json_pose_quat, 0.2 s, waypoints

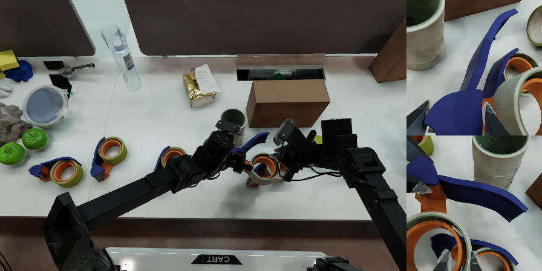R 308 -180 182, 39 58 -72, 82 -58 -2, 15. L 323 -64 152, 53 -50 -68, -47 -84 25, 40. Camera -2 5 852, 48 3 -88, 2 -100 -3
{"right": {"position": [0.308, -0.180, 0.182], "rotation": [0.182, -0.825, -0.423, -0.328], "gripper": 0.015}, "left": {"position": [0.323, -0.064, 0.152], "rotation": [0.209, 0.898, -0.184, 0.339], "gripper": 0.040}}

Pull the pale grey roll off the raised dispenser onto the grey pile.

{"right": {"position": [0.309, -0.180, 0.183], "rotation": [0.180, -0.824, -0.424, -0.331], "gripper": 0.014}, "left": {"position": [0.324, -0.067, 0.158], "rotation": [0.216, 0.893, -0.185, 0.348], "gripper": 0.000}}
